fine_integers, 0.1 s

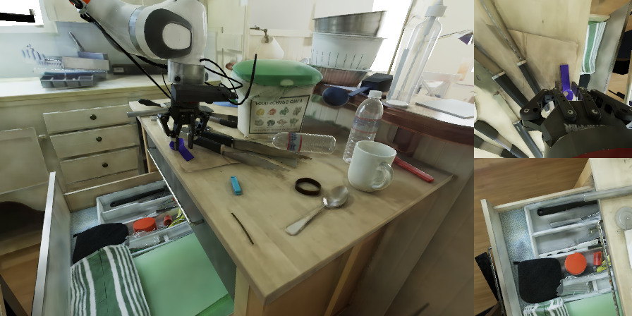R 534 -132 28, -10 3 -99, -96 27 11, 36. Camera 197 -636 312, 66 59 -48, 68 -73 4
53395,-13219,2788,18556,-24488,-1261,3640

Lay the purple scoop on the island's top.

53139,-13252,7729,18539,-24480,-1371,3638
